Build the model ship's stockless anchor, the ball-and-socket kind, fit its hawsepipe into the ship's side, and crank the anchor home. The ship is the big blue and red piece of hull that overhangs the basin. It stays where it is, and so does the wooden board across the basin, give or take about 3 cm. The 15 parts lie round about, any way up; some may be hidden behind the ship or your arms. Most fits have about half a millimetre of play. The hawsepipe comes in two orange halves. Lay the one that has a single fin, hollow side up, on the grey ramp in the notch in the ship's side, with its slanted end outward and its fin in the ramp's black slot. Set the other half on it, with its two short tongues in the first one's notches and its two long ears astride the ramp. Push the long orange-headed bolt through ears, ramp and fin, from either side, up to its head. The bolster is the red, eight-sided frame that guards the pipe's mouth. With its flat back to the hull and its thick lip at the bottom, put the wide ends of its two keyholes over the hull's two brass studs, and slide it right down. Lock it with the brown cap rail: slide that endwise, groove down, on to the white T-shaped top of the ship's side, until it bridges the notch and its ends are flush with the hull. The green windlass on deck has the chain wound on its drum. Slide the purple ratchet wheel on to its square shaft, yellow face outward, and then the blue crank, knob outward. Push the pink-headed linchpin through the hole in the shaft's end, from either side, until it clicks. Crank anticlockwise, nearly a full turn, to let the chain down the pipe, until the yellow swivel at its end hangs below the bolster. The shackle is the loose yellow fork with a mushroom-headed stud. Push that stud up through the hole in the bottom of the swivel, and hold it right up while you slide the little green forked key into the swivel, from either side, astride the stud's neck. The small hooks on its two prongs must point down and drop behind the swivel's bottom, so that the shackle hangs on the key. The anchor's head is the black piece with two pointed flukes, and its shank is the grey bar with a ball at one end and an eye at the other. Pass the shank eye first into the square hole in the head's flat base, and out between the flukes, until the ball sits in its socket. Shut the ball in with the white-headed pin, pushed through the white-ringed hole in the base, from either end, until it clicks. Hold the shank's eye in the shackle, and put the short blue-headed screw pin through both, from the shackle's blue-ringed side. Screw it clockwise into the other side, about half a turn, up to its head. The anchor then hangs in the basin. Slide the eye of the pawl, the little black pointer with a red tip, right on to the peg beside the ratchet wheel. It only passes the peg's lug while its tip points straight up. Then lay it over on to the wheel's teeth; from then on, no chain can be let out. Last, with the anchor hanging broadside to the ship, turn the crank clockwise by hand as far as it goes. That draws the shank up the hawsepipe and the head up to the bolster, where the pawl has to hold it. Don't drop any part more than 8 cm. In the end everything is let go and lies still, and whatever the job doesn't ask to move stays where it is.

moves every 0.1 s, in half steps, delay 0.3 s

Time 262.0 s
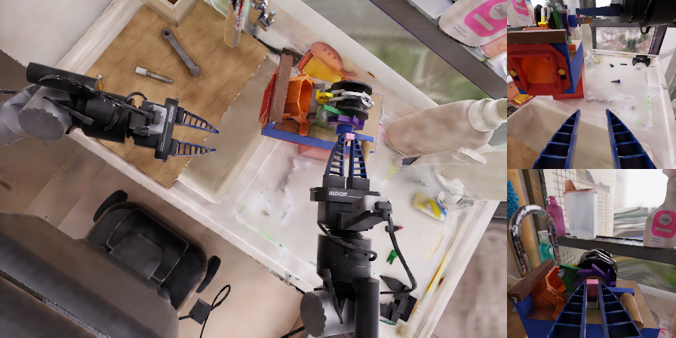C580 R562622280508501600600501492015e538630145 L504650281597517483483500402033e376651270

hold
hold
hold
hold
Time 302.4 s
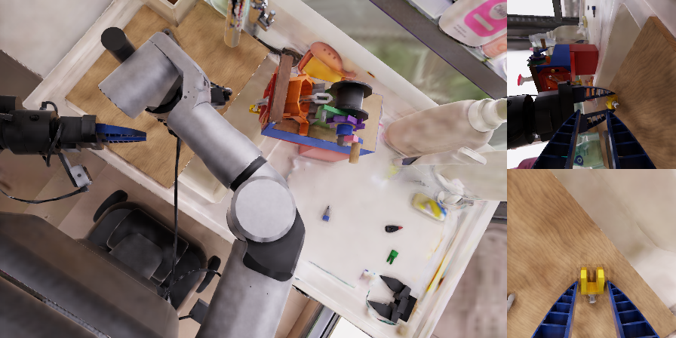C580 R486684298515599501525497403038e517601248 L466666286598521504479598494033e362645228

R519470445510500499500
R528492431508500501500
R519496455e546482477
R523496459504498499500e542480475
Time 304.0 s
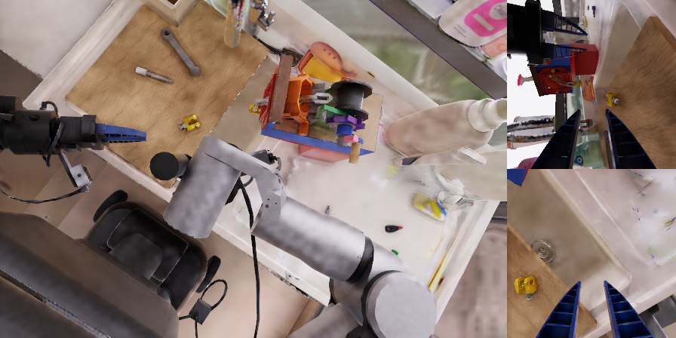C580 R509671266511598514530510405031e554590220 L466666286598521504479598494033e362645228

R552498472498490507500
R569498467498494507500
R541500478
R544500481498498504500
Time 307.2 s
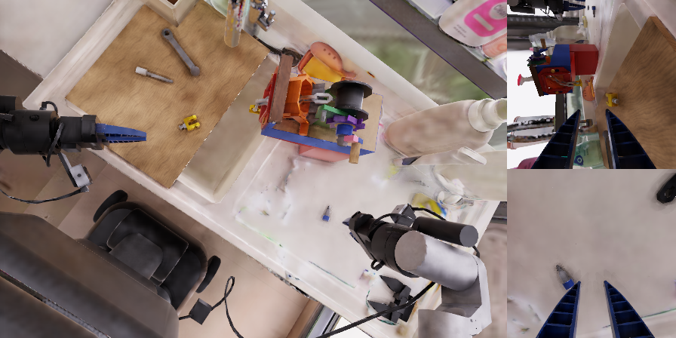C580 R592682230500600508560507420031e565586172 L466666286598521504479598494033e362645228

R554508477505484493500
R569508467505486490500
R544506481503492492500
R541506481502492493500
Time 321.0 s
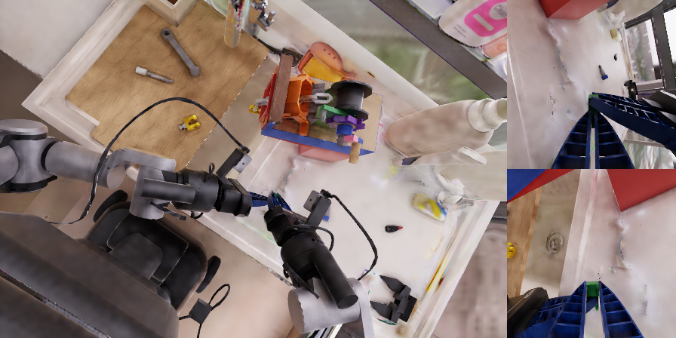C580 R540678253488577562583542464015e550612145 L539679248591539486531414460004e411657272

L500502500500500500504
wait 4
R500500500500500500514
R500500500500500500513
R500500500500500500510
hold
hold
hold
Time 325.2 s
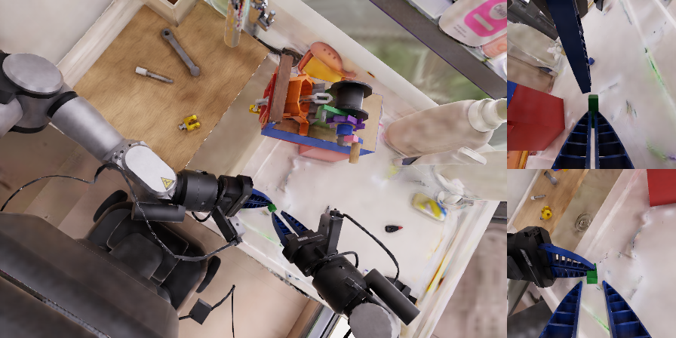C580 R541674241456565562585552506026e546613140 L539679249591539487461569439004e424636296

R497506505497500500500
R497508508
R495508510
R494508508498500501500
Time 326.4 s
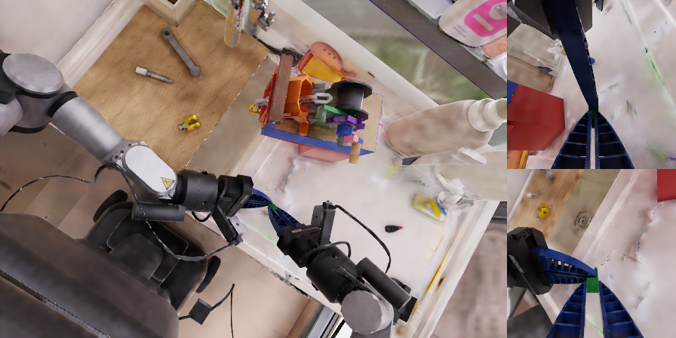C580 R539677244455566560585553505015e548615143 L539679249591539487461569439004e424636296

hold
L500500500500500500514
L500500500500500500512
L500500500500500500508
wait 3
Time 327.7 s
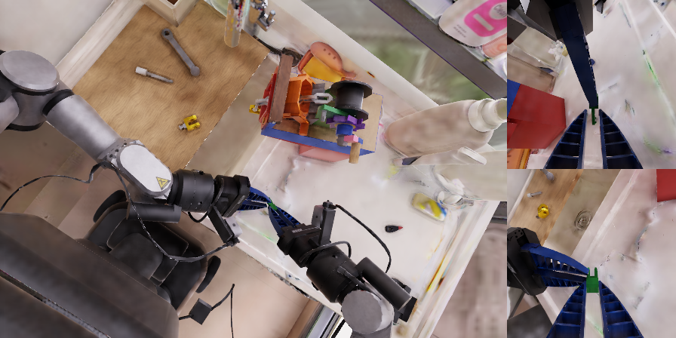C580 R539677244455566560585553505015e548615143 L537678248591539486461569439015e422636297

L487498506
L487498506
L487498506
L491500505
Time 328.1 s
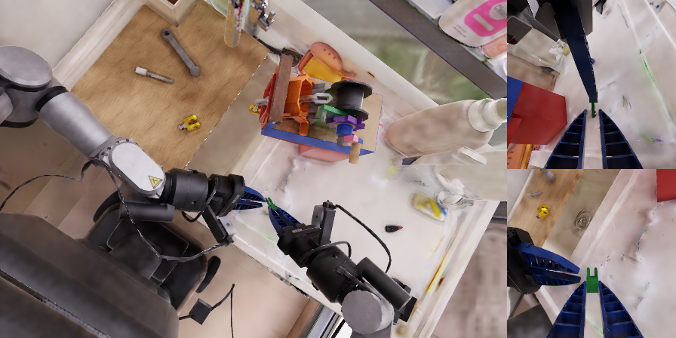C580 R539677244455566560585553505015e548615143 L534676249591539486461569439015e420635298

L495502504
L498502504
L498502504
L498502504
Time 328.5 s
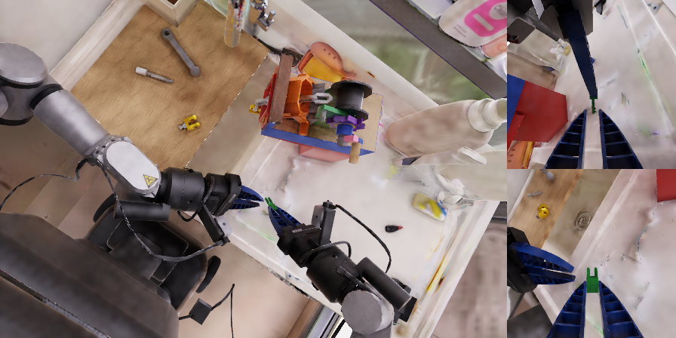C580 R539677244455566560585553505015e548615143 L532675249591539486461569439015e418634299

L498502504
L498502504
L498502504
hold
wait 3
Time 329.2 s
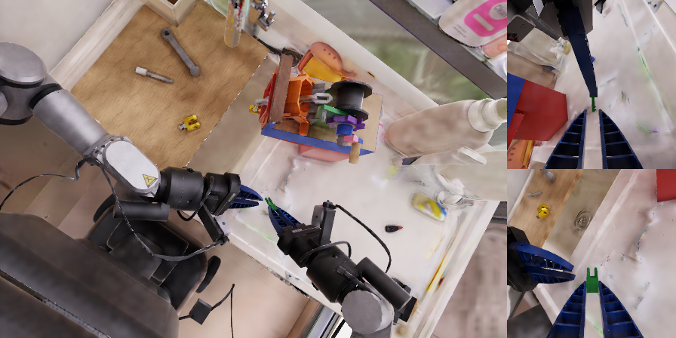C580 R539677244455566560585553505015e548615143 L532676250591539487461569439015e417635299

Le486522486
Le470542471
Le463552460
Le467552455
Le468550451
Le473546447
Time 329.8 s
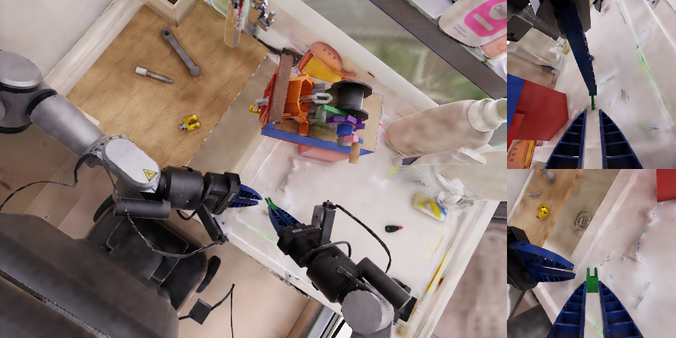C580 R539677244455566560585553505015e548615143 L531676250591539487461570440015e414639295

Le476544444
Le478542440
Le481538437
Le484536435
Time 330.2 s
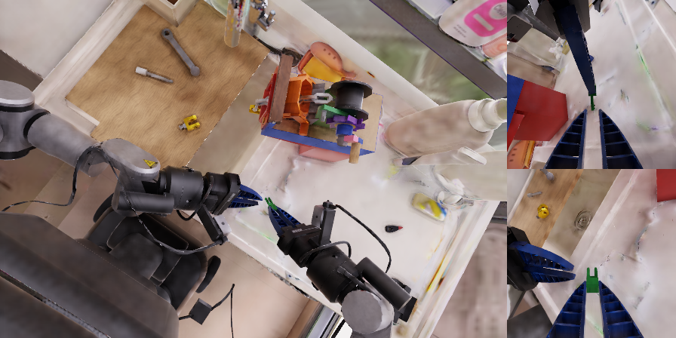C580 R539677244455566560585553505015e548615143 L531676250591540486461570440015e408649286

Le488532434
hold
hold
hold
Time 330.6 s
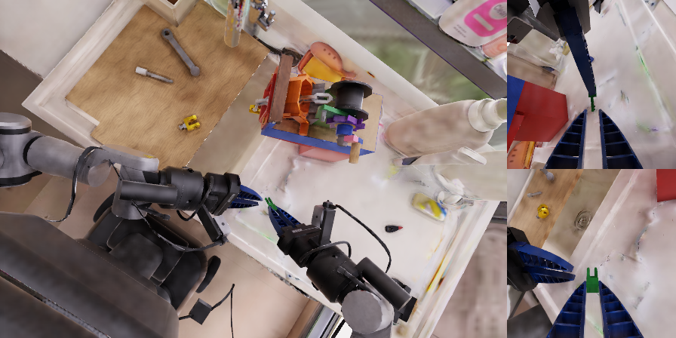C580 R539677244455566560585553505015e548615143 L532676250591539486461570440015e404656274

hold
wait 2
L484500521490488506528
L467500544481478511528
L459496553478474511516
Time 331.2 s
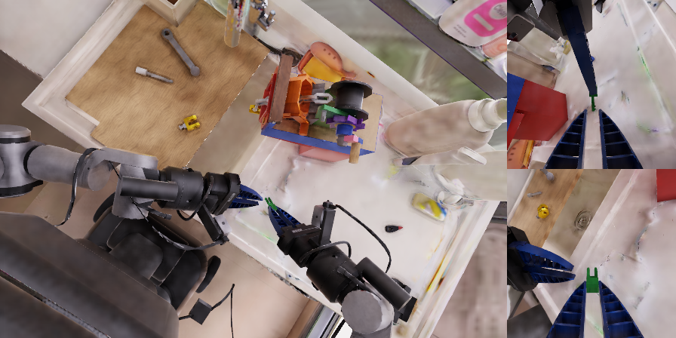C580 R539677244455566560585553505015e548615143 L532676250591539487461569439015e403658270

L459498556478474511500
L459498556479472513500
L457498558479472513500
L457496555478474511500
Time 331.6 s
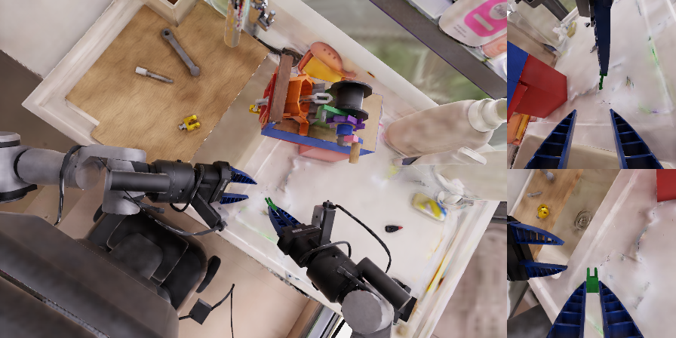C580 R539677244455566560585553505015e548615143 L525676258589544494467557425043e399659267

L459498553478474511500
L459498556481474511500
L459496556481474511500
L460496555479474513500
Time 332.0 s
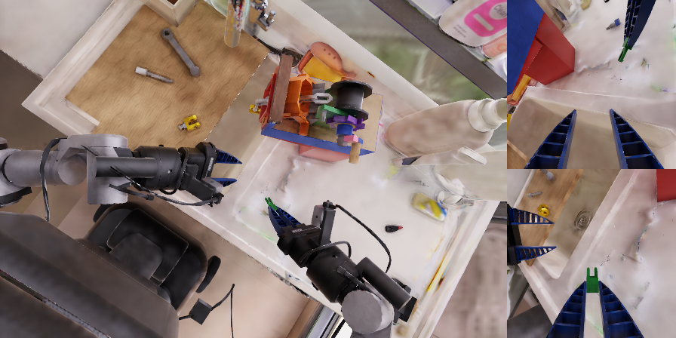C580 R539677244455566560585553505015e548615143 L518675268586551502477543413043e395659264

L460496555478472511500
L461492557479472510500
L461494557481474511500e507494523
L465494551482476510500e508492528
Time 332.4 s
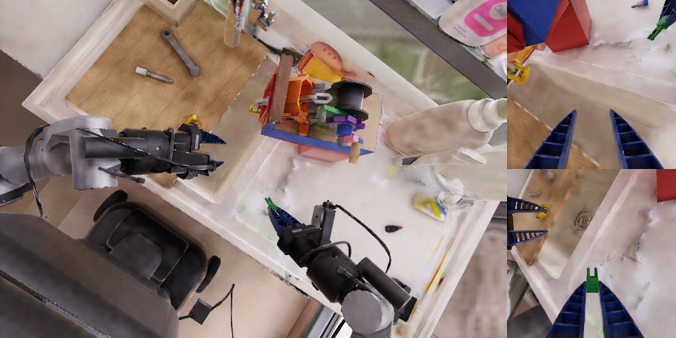C580 R539677244455566560585553505015e548615143 L509676279579560509491527404043e394659264

L471492546487480509500
L476494536488484508500
L488494523494492502500
L491498518494494502500
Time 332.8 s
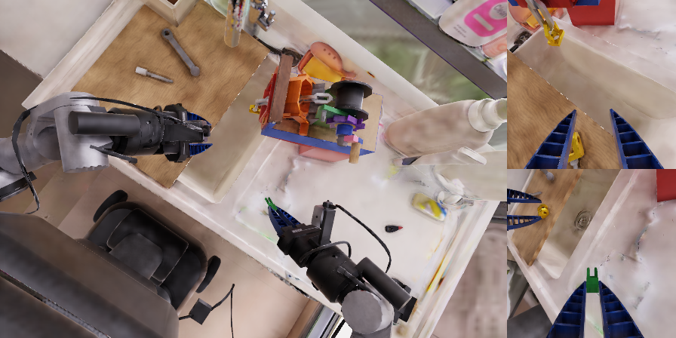C580 R539677244455566560585553505015e548615143 L500675290571569514510511401043e395658267

L489498518494492502500
L488498520495490504500
L490498516495492504500
L493496514496494501500
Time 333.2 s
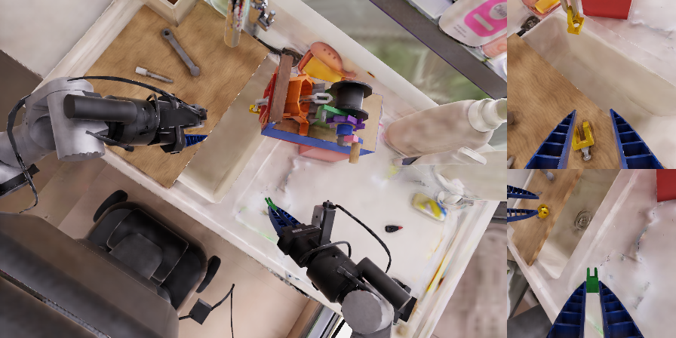C580 R539677244455566560585553505015e548615143 L497675295568572515516505401043e397658269

L495498512496496501500
L493498511497496503500e497492518
L493498511497494503500e496490520
L495498510
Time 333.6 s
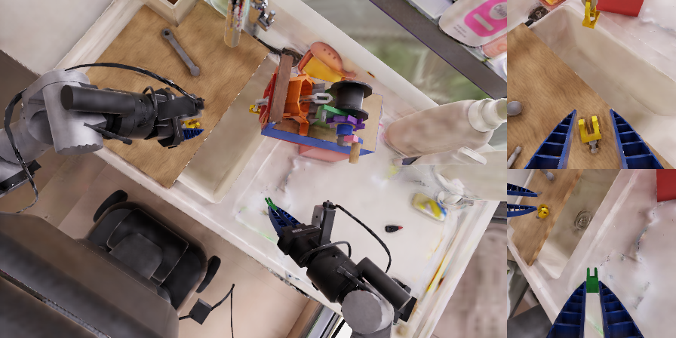C580 R539677244455566560585553505015e548615143 L495675297565574515521502402043e397657270

L498500504
L498500504
hold
hold
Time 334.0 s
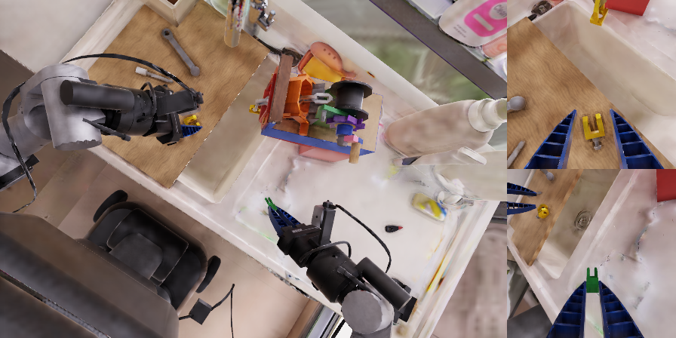C580 R539677244455566560585553505015e548615143 L494675299564575516524500403043e397656272

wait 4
L498506501499488498500
L498514501500476497500
L499522493500476497500
L498522491500480497500
L499518493500486497500
L501514492499494498500e489500496
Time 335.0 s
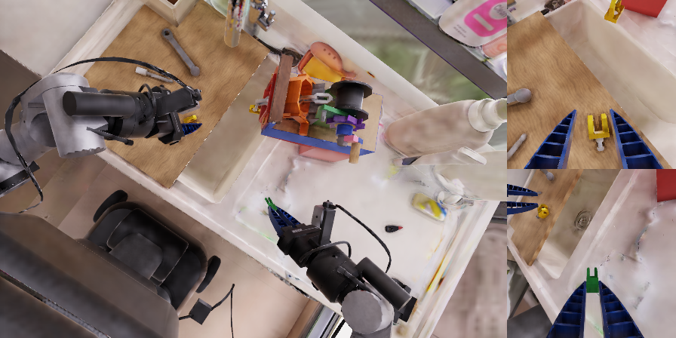C580 R539677244455566560585553505015e548615143 L493676301562575524535501406043e397658269

L500512494e488496508
L500514500
L502514499
L499516498
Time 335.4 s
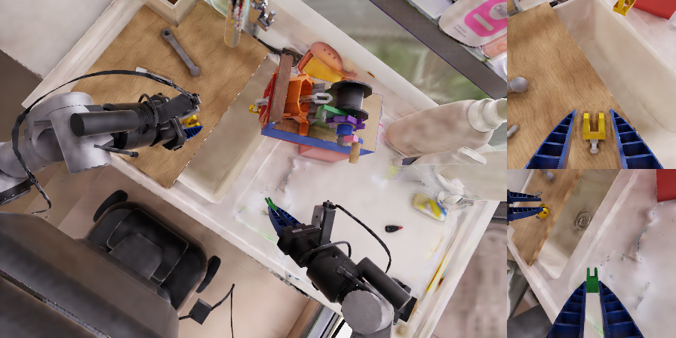C580 R539677244455566560585553505015e548615143 L493680300561574529543500410043e395659264

L499510498
L499504498500500500460
L499502498500500500460
L499502498500500500472
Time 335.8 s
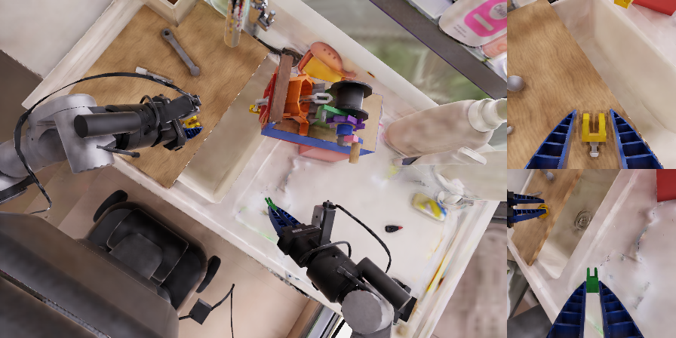C580 R539677244455566560585553505015e548615143 L493682300561574529542500409043e394659265

L499502498500500500473
L499502498500500500473
L499502498500500500473
hold
hold
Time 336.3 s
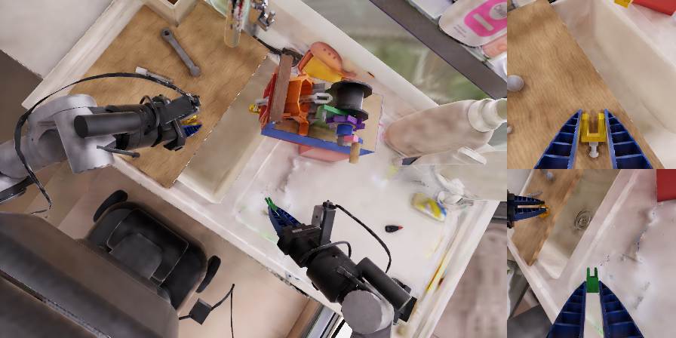C580 R539677244455566560585553505015e548615143 L493682300562573529542500409029e394659264

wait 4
R488494526502508493490 L499482496499500496490
R477488554502516487490 L499462490497500490490
R463482561504516486490 L501450492497498484490
R465480564507514484490 L499470490496498480490
R465478564509512482490 L501490486495498475490
R465476564510510484490 L497502484492498475490
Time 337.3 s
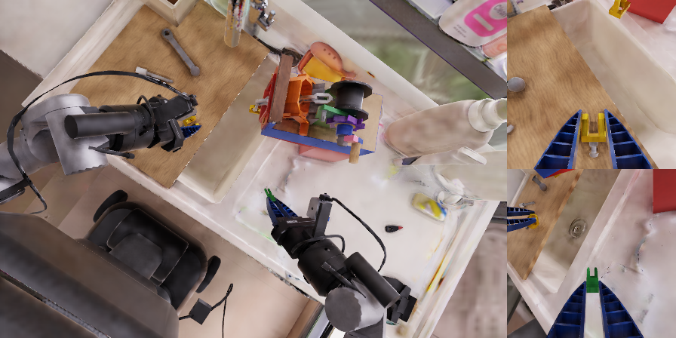C580 R537676251465568564588548497015e549615144 L493678298565571528542497409029e392659263

R461478568511510485490 L497500484491498474490
R461482568511512485490 L495500485489498475490
R458484568510512487490 L494502487488498476490
R456490566514514486490 L494496490485500476490
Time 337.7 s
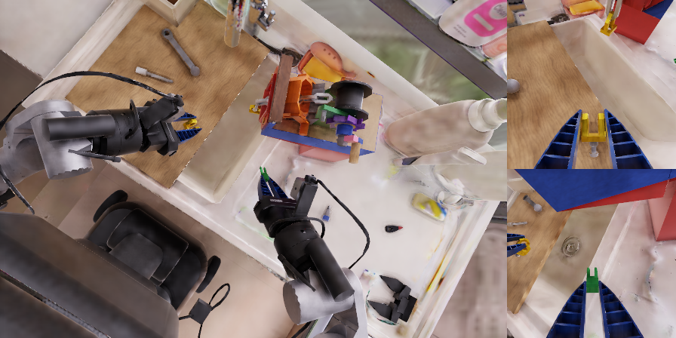C580 R533673264482568571592536488015e550619149 L493675295576559525541485410029e384658256

R454496566517514483490 L494494490482500473490
R455502546512510490490 L495494497487500479490
R466498537519506492490 L493494498482500482490
R480498535526506488490 L493482498475500477490
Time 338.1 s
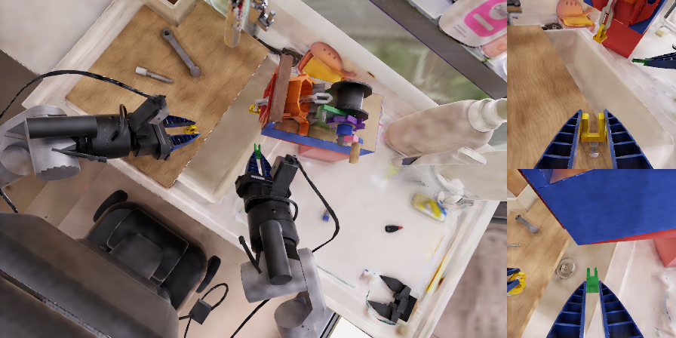C580 R528671276498564577595526481015e545634159 L493674292585548520537471412029e376656250

R483504523529504491490 L491482502469500476490
R489500515532504491490 L493482504468502480490
R499500508532504491490 L495480507464502486490
R499502508532502494490e436512465 L498476507464502489490
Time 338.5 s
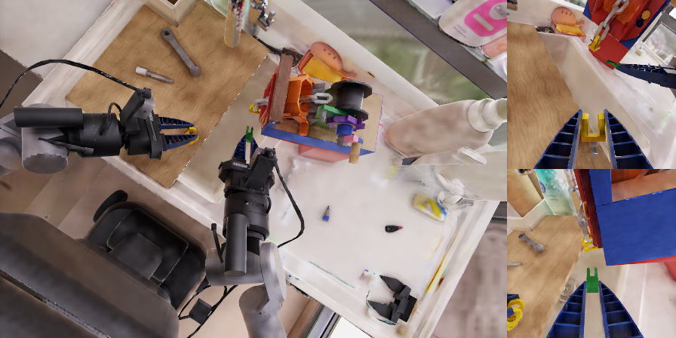C580 R522669287510548587596519479015e530647162 L492671290593534513529450419029e368651252

R501506502516502497490 L501478507464500491490
R502512496 L501482507462500496490
R502502499 L505486503462502501490e504492533
L508488503463502503490e507494536
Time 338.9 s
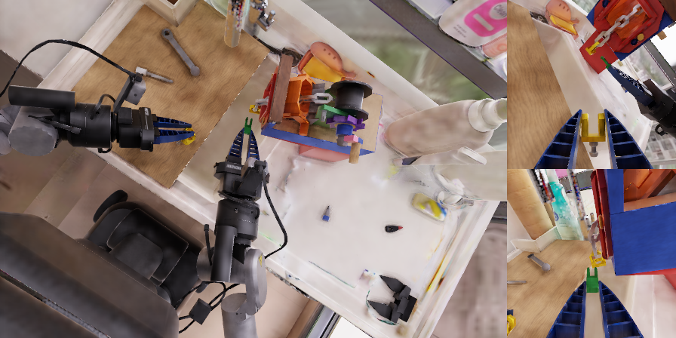C580 R522667290513525596597518482015e518650155 L491668290596527503522427436029e364647259

L513494500464500507490
L514500498465498511490
L517504496466498513490
L519508494466498516490
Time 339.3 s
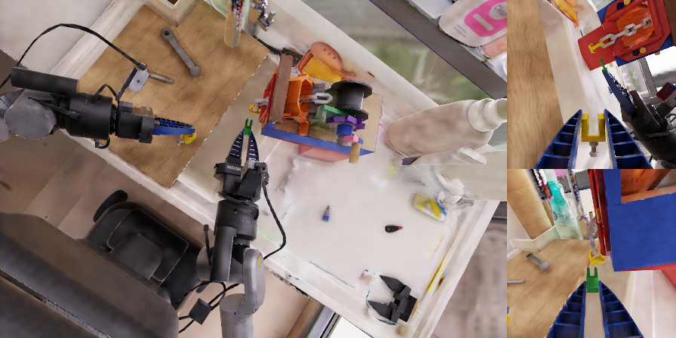C580 R522667290514525596597518481015e517650155 L491666290596527495522413456029e365646264

L522510492467496517490
L526510491470496517490
L529514491469494519490
L530516492470492520490
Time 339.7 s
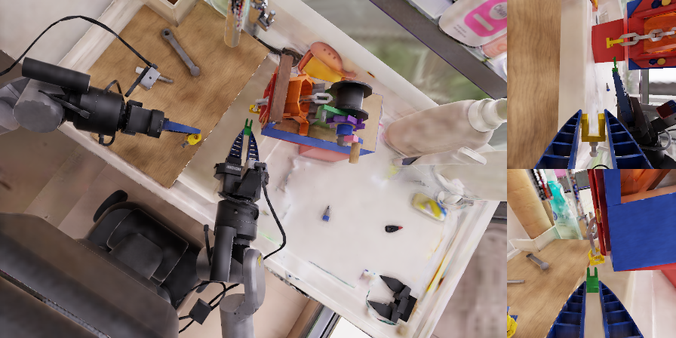C580 R522667290514525596597518481015e517650155 L494668288593535489533407482029e369646270

L530516492472490519490
L533516493472488519490
L533518496473486521490
L534516497473486521490
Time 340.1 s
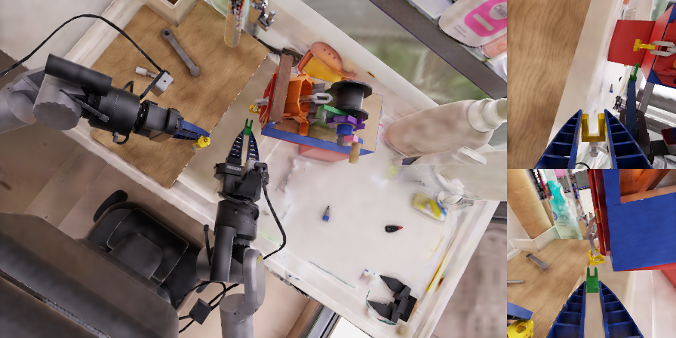C580 R522667290514525596597518481015e517650155 L499673286587547484549413509029e377648276

L534514500473484521490
L534514503474482519490
L534510506475482516490
L533510508473480518490
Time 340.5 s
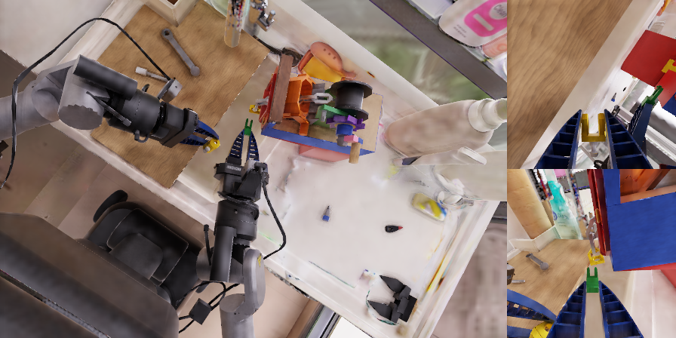C580 R522667289514525596597518481015e517650155 L504678286580558482560427533029e387650279

L533506514475476516490
L534504515476476515490
L531502518476476515490
L531500521478474514490
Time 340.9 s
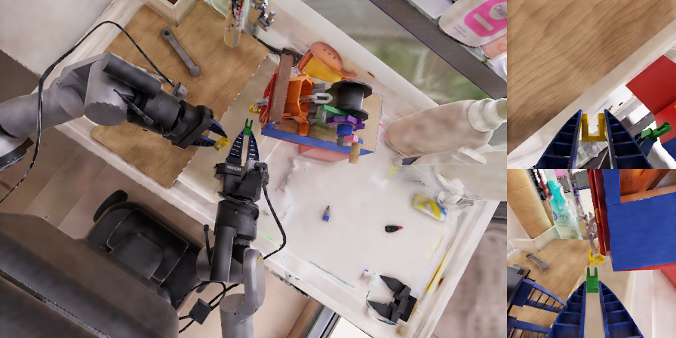C580 R522667289514525596597518481015e517650155 L510682287574565481563445556029e398651281

L529496525476472512490
L529496525476472512490
L529494531478470511490
L529492531478470508490
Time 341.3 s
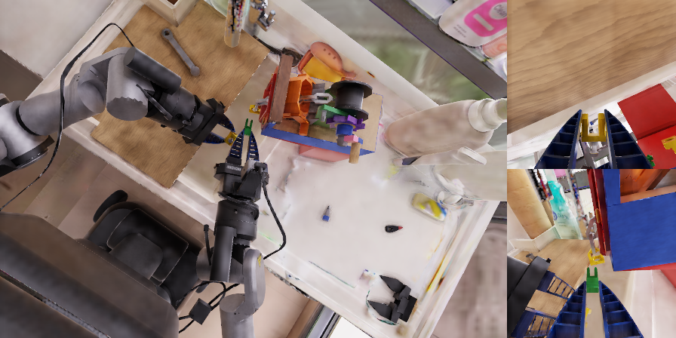C580 R522667289514525596597518481015e517650155 L515684291569570483555464575029e407651283

L526490528480472507490
L524490525484478506490
L520490520488482505490
L512492511493490504490
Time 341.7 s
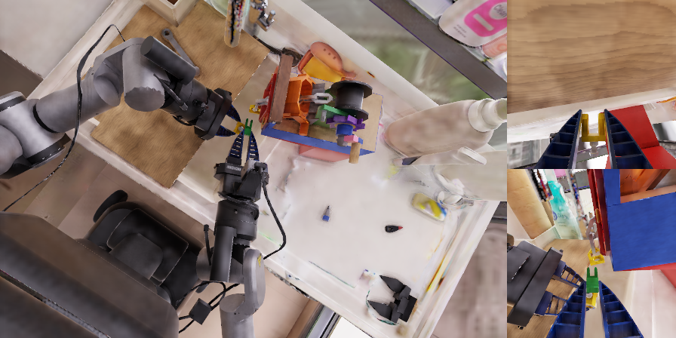C580 R522667289514525596597518481015e517650155 L520684297566574485539483590029e415650283

L511492507493492501490e504486517
L512492511493490501490e501486520
L510494515494490502490
L510494512494490502490
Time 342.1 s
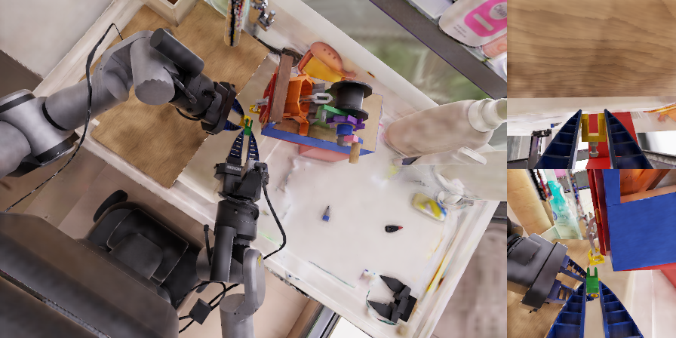C580 R522667289514525596597518481015e517650155 L522684300565575486529492595029e419649284

L512492511493490501490
L512492508493490501490
L510492505496494501490
L507494502e499492511
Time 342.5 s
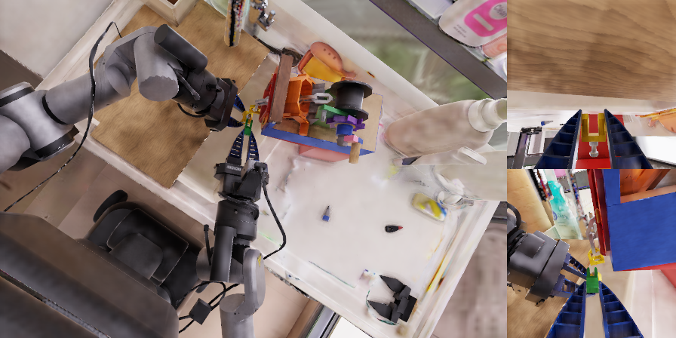C580 R522667289514525596597518481015e517650155 L523684302564576488522497597029e420647287

L506494500e495492510
L501494502
L503494500
L504494502
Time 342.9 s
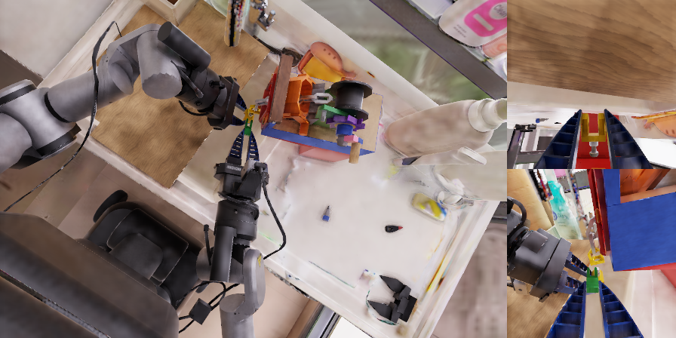C580 R522667289514525596597518481015e517650155 L524684303564576488519500598029e421646287

L506494500
L504494499
L504494499
L504494499
L503496500
L503496500
L503496500
L503496500
L505490503
L507484505503498500490
L508482506
L508484503
L505490503
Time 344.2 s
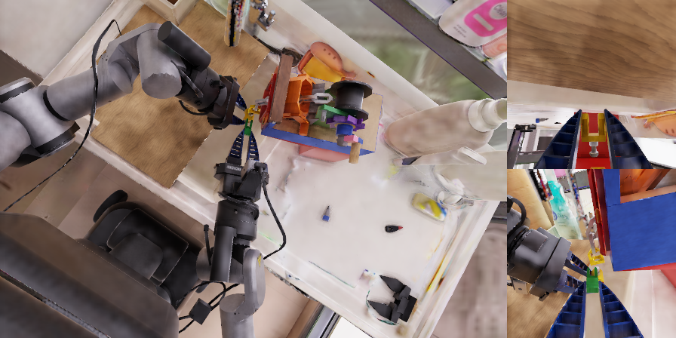C580 R522667289514525596597518481015e517650155 L524683304564576488518500598029e421645288

L504494502
L503496500
L502498499
hold
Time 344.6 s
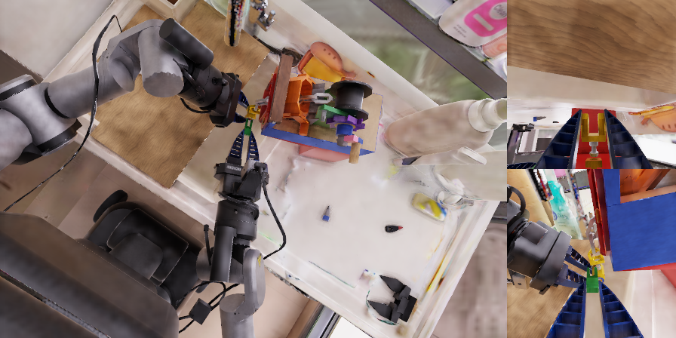C580 R522667289514525596597518481015e517650155 L525681304564576489518499598029e422644289

hold
R503502503 L502498499
R504502507502500499490 L499496498
R503500510 L499494498
R503498510503502497490 L500492500
R503498510 L503490500498498494490
R503502510 L507486499497498484490
R502502506 L507488499496500480490e469514495
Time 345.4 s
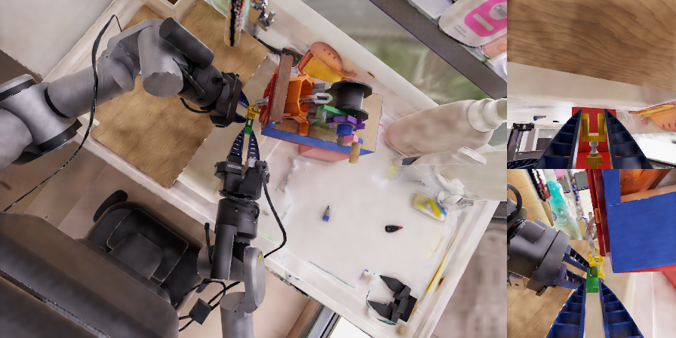C580 R522667291514524596597517481015e517651156 L525680304564576489518499598029e422644289

R500500503 L504490499495500478490e468514493
L501488502497500487490
L498488501
L498490501
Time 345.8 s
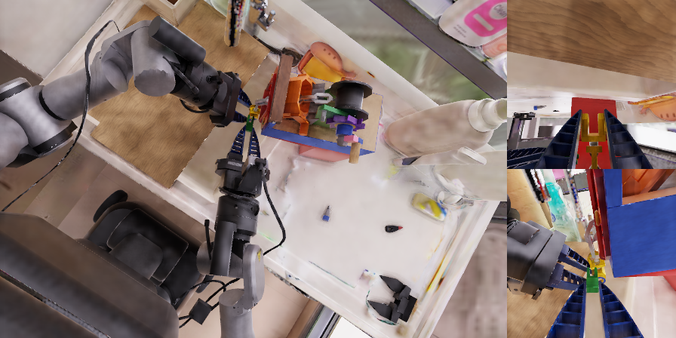C580 R523668292515524596597517481015e516652157 L527677304572568488518499598029e419646288

L494494502504500507490
L490496503504500517490
L494492502505502515490
L494492502505502515490
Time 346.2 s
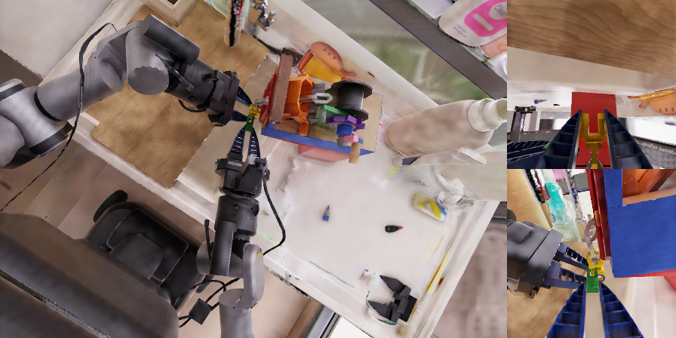C580 R523667292515524596597517481015e516652157 L527676304574566487517500598029e417646288

L490498503504500517490
L494496502503500513490
L498498501502500506490
hold
